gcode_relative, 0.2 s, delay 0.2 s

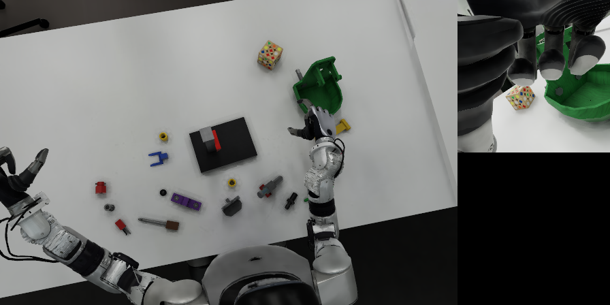R 376 -184 129, 44 49 -75, -86 47 -20, 65, tips -13 -62 136, -15 -142 132, 2 -77 89, 16 -82 84, 33 -86 75. L 340 383 362, 80 -58 15, 45 75 48, 88, tips -15 47 136, -17 152 126, 3 80 84, 18 83 80, 32 84 73. Camera 136 38 864, 24 -4 -97, -17 -99 0

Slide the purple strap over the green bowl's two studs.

T1 G91 G1 X13.6 Y-17.8 Z6.4 A3.2 B-1.0 C-7.7 S73.3
